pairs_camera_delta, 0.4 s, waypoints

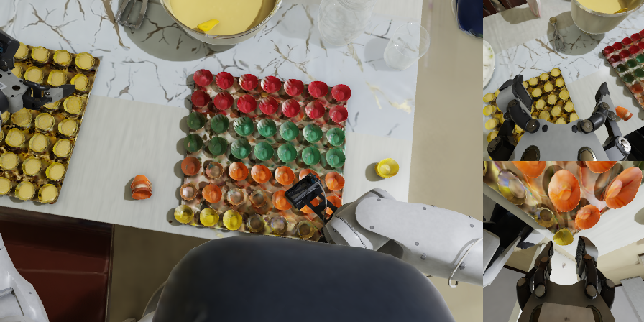R 189 144 916, -1 20 98, 79 -60 13, 45. L -365 -174 836, 44 -58 69, 85 53 -10, 121. Camera 980, 0 -20 -98

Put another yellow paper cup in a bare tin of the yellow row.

R: position x=+41 y=-47 z=-7 rotation rx=+2.8 ry=-1.6 rz=+0.7 grip=+5
